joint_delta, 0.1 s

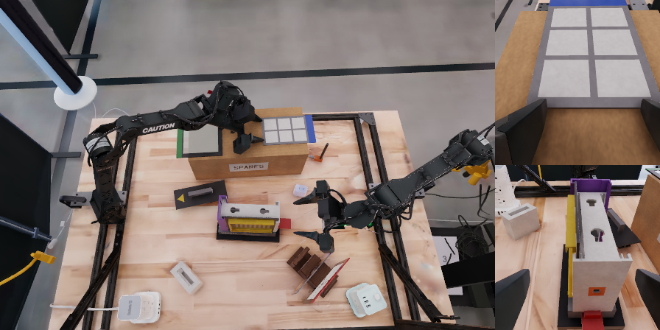R joints 27 58 34 -4 29 14, -75 -133 197, 7 91 -42, 100 -7 1, 79. L joints 31 112 85 -12 24 18, 223 -39 175, 2 -82 -57, -100 -3 0, 69. Camera -291 9 1034, 41 -1 -91, -3 -100 -1

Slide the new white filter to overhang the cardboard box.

R500500500500500500501 L496515519490499496501
